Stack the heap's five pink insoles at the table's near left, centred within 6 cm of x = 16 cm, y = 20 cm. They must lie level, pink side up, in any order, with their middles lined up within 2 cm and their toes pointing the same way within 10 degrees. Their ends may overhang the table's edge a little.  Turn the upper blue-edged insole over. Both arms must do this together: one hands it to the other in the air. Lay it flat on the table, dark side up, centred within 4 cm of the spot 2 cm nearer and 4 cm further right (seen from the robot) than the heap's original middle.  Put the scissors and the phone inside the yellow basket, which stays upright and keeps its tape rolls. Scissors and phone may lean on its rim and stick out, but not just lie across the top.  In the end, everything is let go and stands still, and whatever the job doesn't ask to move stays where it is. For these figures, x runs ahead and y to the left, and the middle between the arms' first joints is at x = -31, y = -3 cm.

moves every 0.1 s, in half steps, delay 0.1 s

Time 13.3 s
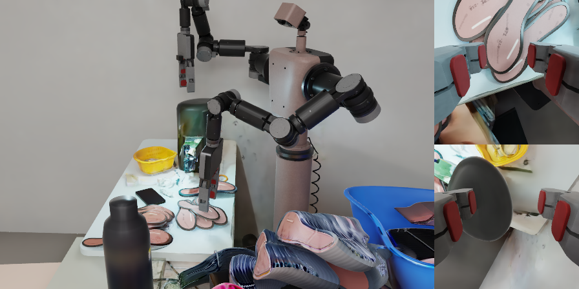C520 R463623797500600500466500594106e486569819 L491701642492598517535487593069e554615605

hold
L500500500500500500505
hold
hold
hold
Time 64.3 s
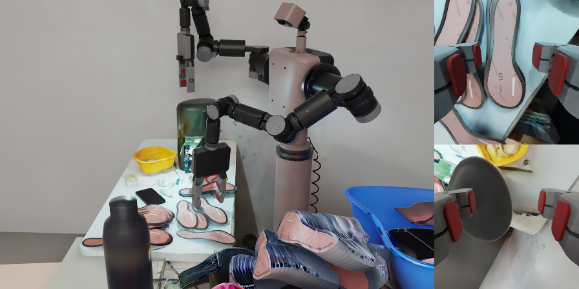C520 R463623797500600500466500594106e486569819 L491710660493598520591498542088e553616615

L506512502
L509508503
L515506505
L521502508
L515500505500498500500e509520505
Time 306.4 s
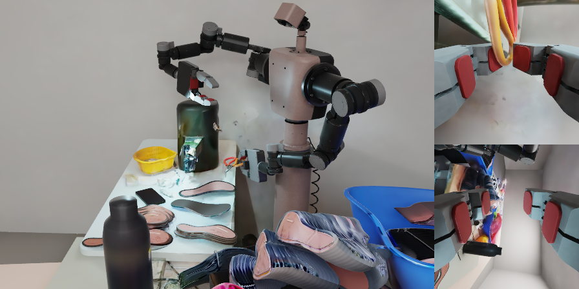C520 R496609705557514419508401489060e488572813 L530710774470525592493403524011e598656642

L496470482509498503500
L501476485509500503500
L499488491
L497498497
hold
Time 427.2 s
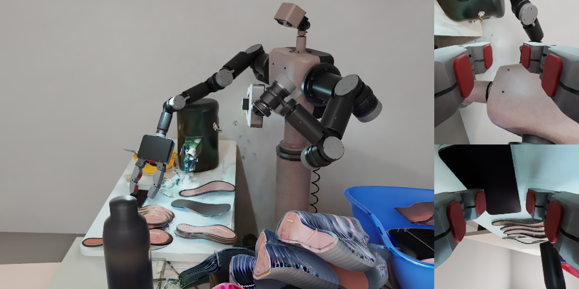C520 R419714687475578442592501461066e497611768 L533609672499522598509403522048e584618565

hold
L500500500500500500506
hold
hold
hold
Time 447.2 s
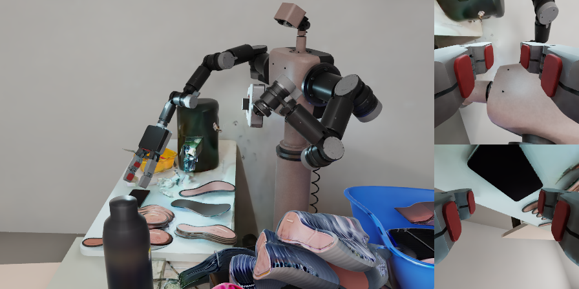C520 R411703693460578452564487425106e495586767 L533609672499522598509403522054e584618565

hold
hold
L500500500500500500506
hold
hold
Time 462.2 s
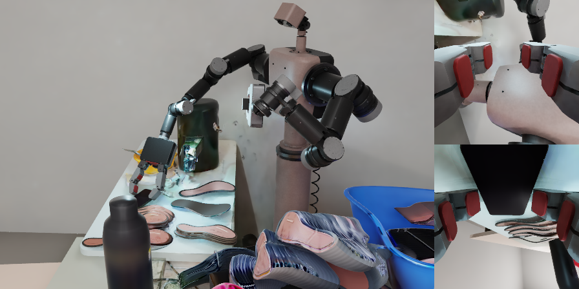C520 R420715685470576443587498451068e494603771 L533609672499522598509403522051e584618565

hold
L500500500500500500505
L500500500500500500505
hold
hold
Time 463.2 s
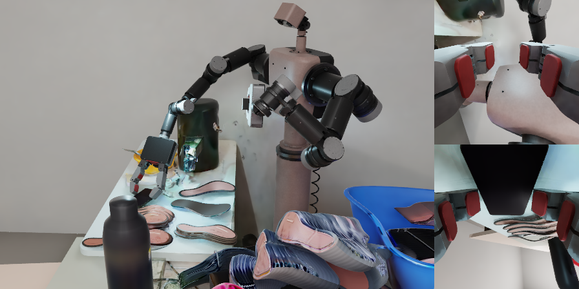C520 R421712685470576443587498451068e493599772 L533609672499522598509403522053e584618565

R500464506
R499478504
R497494501
L500500500500500500505
hold
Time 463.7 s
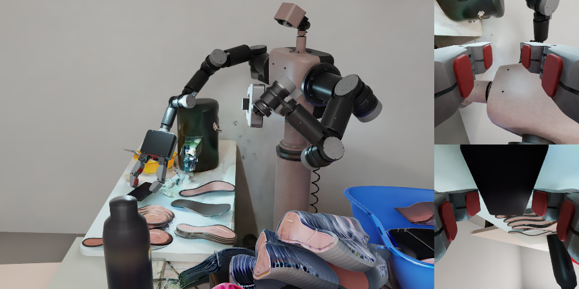C520 R421707686470577443588498452068e491592773 L533609672499522598509403522051e584618565

hold
L500500500500500500506
hold
hold
hold
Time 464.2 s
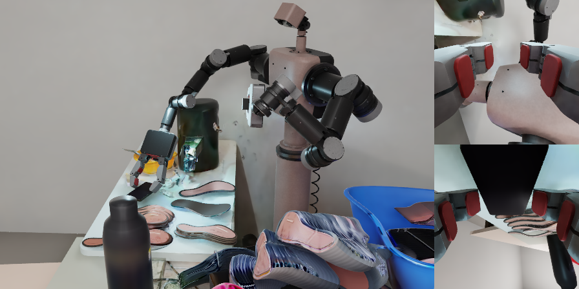C520 R421707686470577443588498452068e491592773 L533609672499522598509403522046e584618565

L500500500500500500506
hold
hold
hold
L500500500500500500507
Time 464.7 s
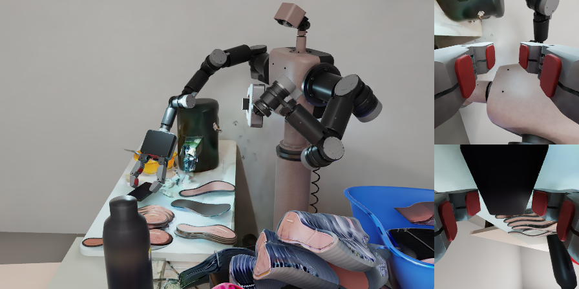C520 R421707686470577443588498452068e491592773 L533609672499522598509403522052e584618565

hold
hold
hold
L500500500500500500507
hold
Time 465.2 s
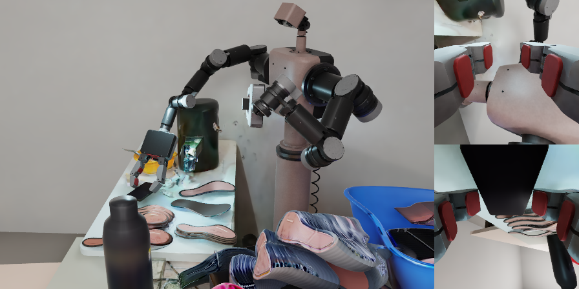C520 R421707686470577443588498452068e491592773 L533609672499522598509403522052e584618565

hold
hold
hold
hold
hold
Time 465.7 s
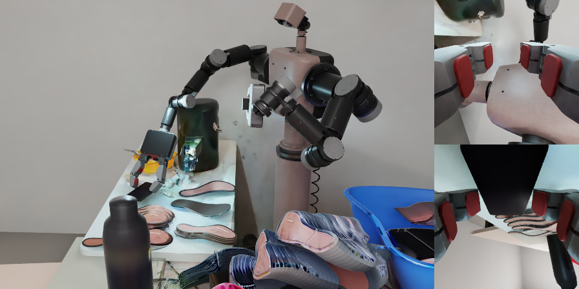C520 R421707686470577443588498452068e491592773 L533609672499522598509403522046e584618565

L500500500500500500505
hold
hold
hold
L500500500500500500506
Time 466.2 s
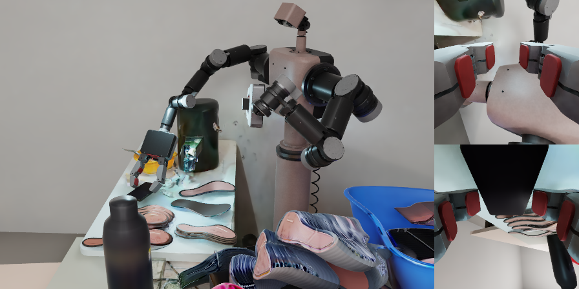C520 R421707686470577443588498452068e491592773 L533609672499522598509403522051e584618565

hold
hold
hold
L500500500500500500507
hold
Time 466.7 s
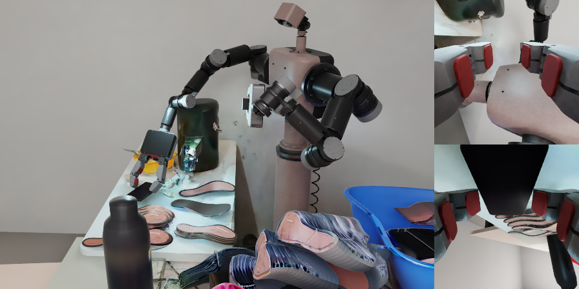C520 R421707686470577443588498452068e491592773 L533609672499522598509403522053e584618565

hold
hold
L500500500500500500506
hold
hold
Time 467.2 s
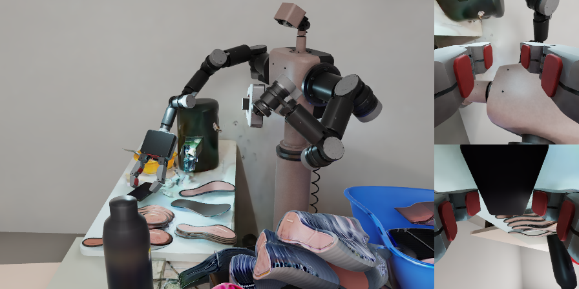C520 R421707686470577443588498452068e491592773 L533609672499522598509403522047e584618565

hold
L498500499500500500506
hold
hold
hold
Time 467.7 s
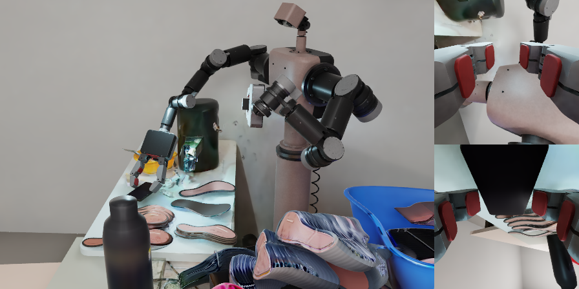C520 R421707686470577443588498452068e491592773 L533609672499522598509403522049e584618565

L500500500500500500505
hold
hold
L500502500500500500506
hold
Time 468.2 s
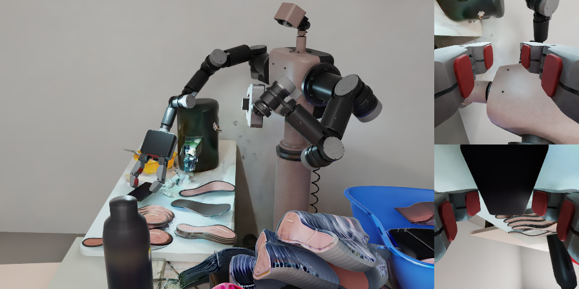C520 R421707686470577443588498452068e491592773 L533609672499522598509403522053e584618565

hold
hold
L500500500500500500507
hold
hold
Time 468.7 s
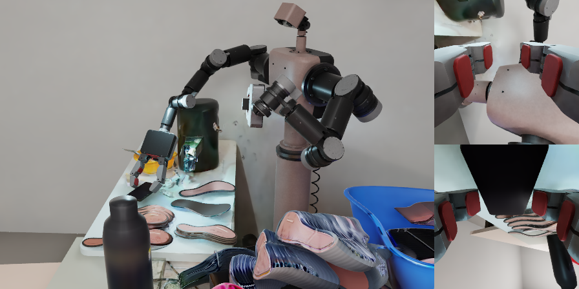C520 R421707686470577443588498452068e491592774 L533609672499522598509403522048e584618565

hold
L500500500500500500506
hold
hold
hold
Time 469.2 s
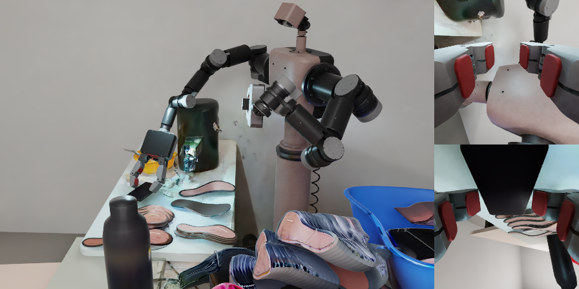C520 R421707686470577443588498452068e491592774 L533609672499522598509403522047e584618565

L500500500500500500506
hold
hold
hold
L500500500500500500505
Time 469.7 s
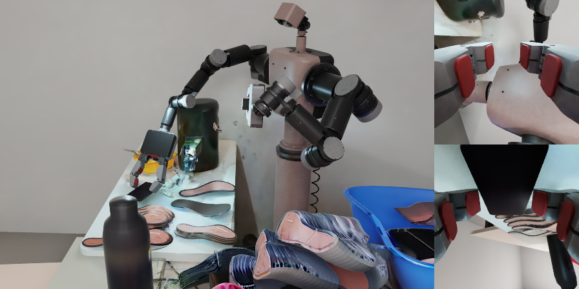C520 R421707686470577443588498452068e491592774 L533609672499522598509403522053e584618565

hold
hold
L500500500500500500506
hold
hold
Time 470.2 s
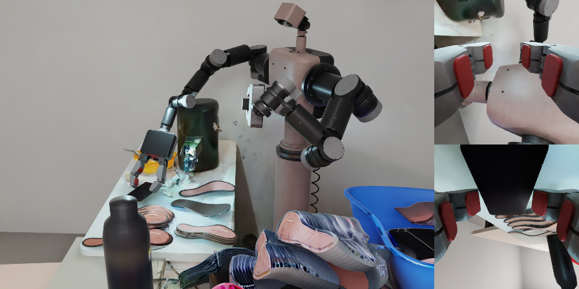C520 R421707686470577443588498452068e491592774 L533609672499522598509403522049e584618565

hold
L500500500500500500507
hold
hold
L500500500500500500505
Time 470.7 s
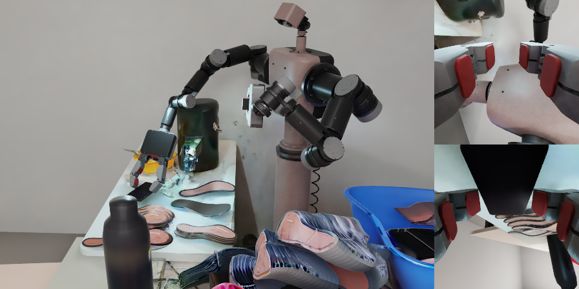C520 R421707686470577443588498452068e491592774 L533609672499522598509403522049e584618565

L500500500500500500505
hold
hold
L500500500500500500506
hold
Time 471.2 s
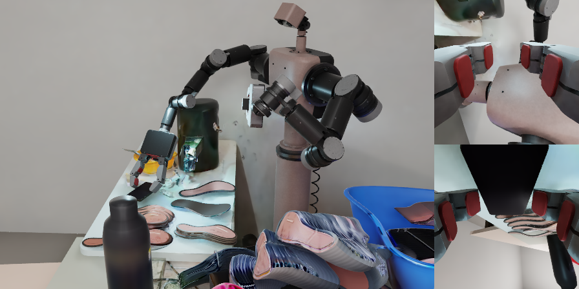C520 R421707686470577443588498452068e491592774 L533609672499522598509403522052e584618565

hold
hold
L500500500500500500507
hold
hold
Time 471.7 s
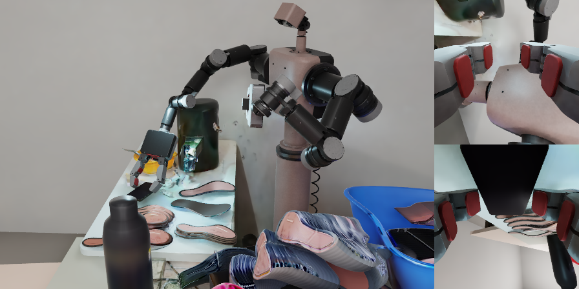C520 R421707686470577443588498452068e491592774 L533609672499522598509403522047e584618565

hold
L500500500500500500506
hold
hold
hold
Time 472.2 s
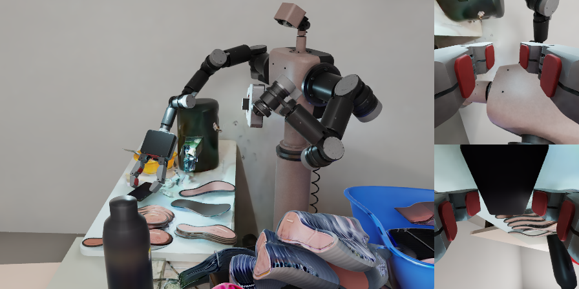C520 R421707686470577443588498452068e491592774 L533609672499522598509403522048e584618565

L500500500500500500505
hold
hold
L500500500500500500505
L500500500500500500505
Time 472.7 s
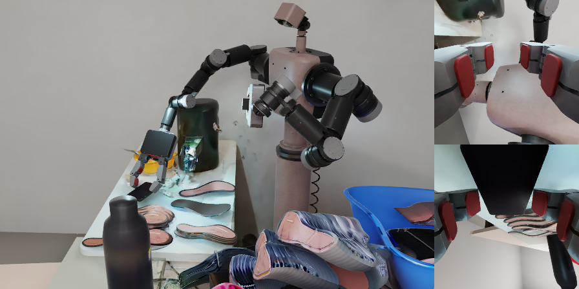C520 R421707686470577443588498452068e491592774 L533609672499522598509403522053e584618565

hold
hold
L500500500500500500506
hold
hold
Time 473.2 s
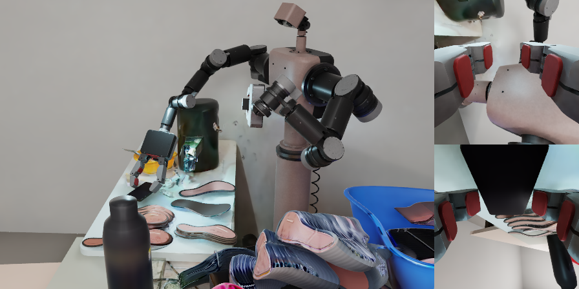C520 R421707686470577443588498452068e491592774 L533609672499522598509403522049e584618565

hold
L500500500500500500507
hold
hold
hold
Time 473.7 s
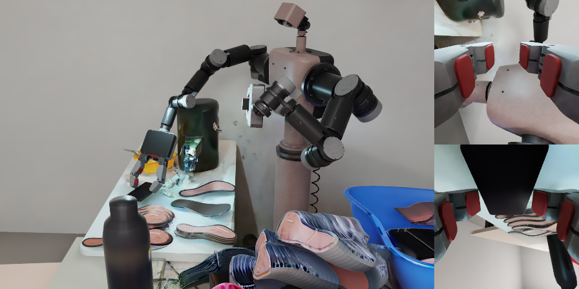C520 R421707686470577443588498452068e491592774 L533609672499522598509403522048e584618565

L500500500500500500506
hold
hold
hold
L500500500500500500505
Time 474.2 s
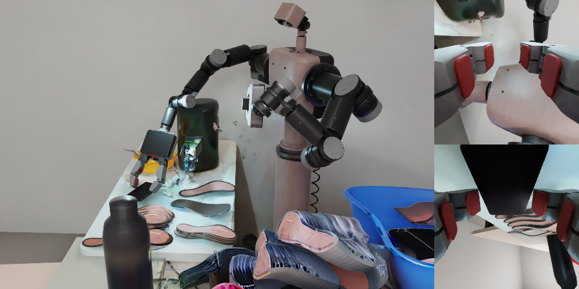C520 R421707686470577443588498452068e491592774 L533609672499522598509403522053e584618565

hold
hold
L500500500500500500507
hold
hold
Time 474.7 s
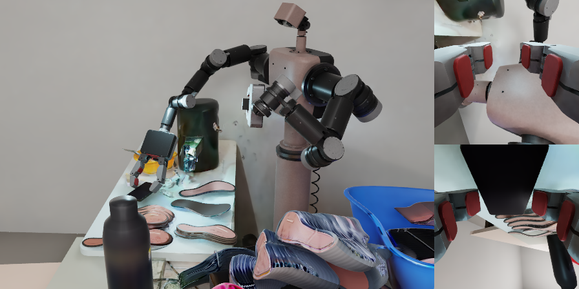C520 R421707686470577443588498452068e491592774 L533609672499522598509403522048e584618565

hold
L500500500500500500506
hold
hold
hold
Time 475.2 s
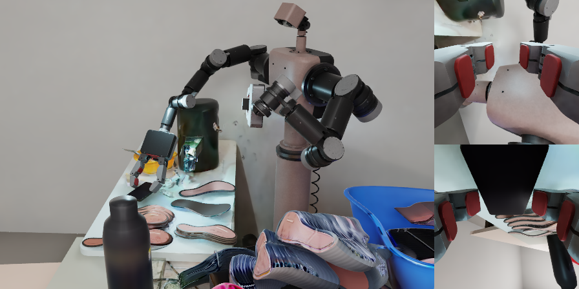C520 R421707686470577443588498452068e491592774 L533609672499522598509403522047e584618565

L502500501500500500506
hold
hold
hold
L500500500500500500505
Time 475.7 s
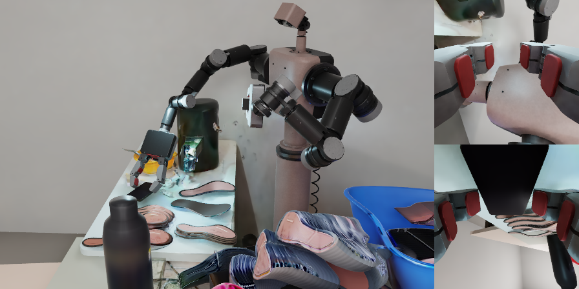C520 R421707686470577443588498452068e491592774 L533609672499522598509403522051e584618565

hold
hold
L500500500500500500505
L500500500500500500505
hold
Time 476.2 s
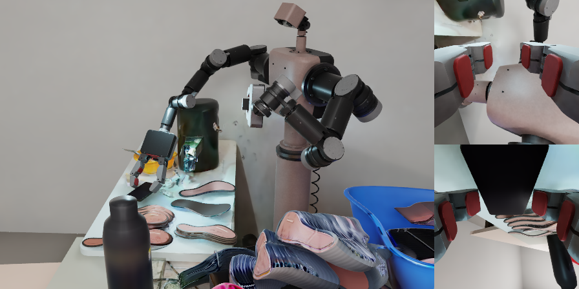C520 R421707686470577443588498452068e491592774 L533609672499522598509403522049e584618565

hold
L500500500500500500507
hold
hold
hold
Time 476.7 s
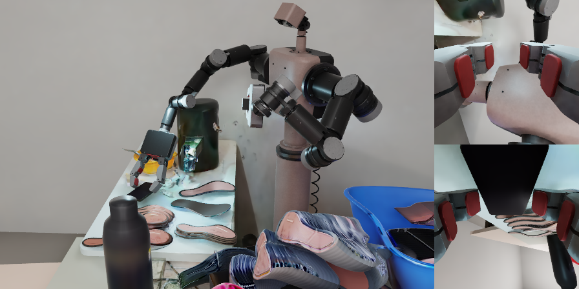C520 R421707686470577443588498452068e491592774 L533609672499522598509403522046e584618565

L500500500500500500507
hold
hold
hold
L500500500500500500506
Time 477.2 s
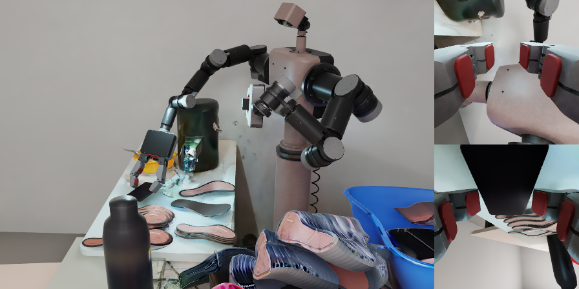C520 R421707686470577443588498452068e491592774 L533609672499522598509403522053e584618565

hold
hold
L500500500500500500505
L500500500500500500505
hold
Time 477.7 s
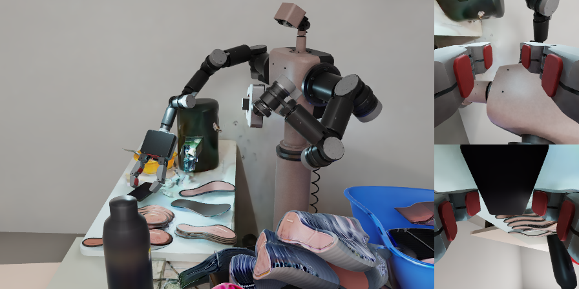C520 R421707686470577443588498452068e491592774 L533609672499522598509403522051e584618565

hold
L500500500500500500505
L500500500500500500505
hold
hold
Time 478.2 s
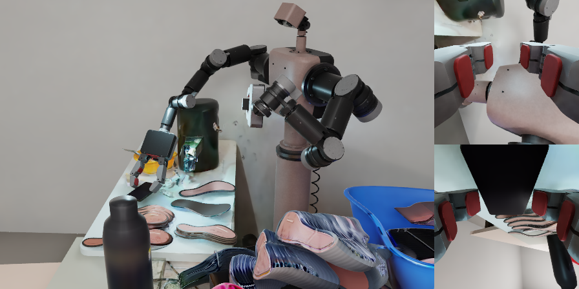C520 R421707686470577443588498452068e491592774 L533609672499522598509403522046e584618565

L500500500500500500506
hold
hold
hold
L500500500500500500507
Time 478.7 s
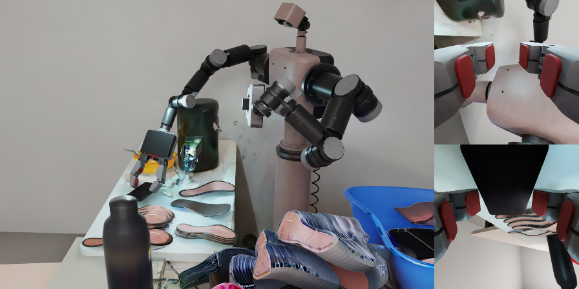C520 R421707686470577443588498452068e491592774 L533609672499522598509403522052e584618565

hold
hold
hold
L500500500500500500506
hold
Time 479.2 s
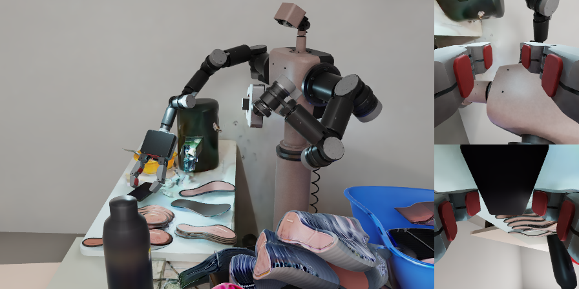C520 R421707686470577443588498452068e491592774 L533609672499522598509403522052e584618565

hold
hold
L500500500500500500507
hold
hold
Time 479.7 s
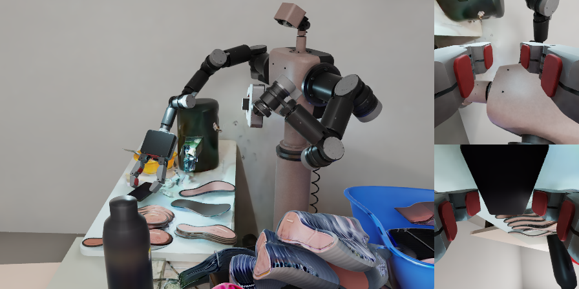C520 R421707686470577443588498452068e491592774 L533609672499522598509403522046e584618565

hold
L500500500500500500506
hold
hold
L500500500500500500505
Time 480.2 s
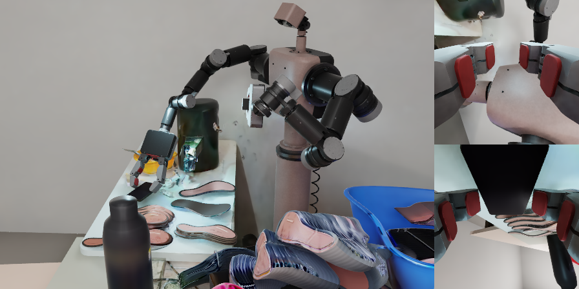C520 R421707686470577443588498452068e491592774 L533609672499522598509403522048e584618565

hold
hold
hold
L500500500500500500506
L500500500500500500505
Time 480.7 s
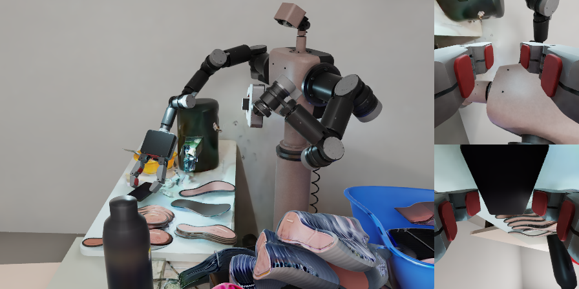C520 R421707686470577443588498452068e491592774 L533609672499522598509403522053e584618565

hold
hold
L500500500500500500506
hold
hold
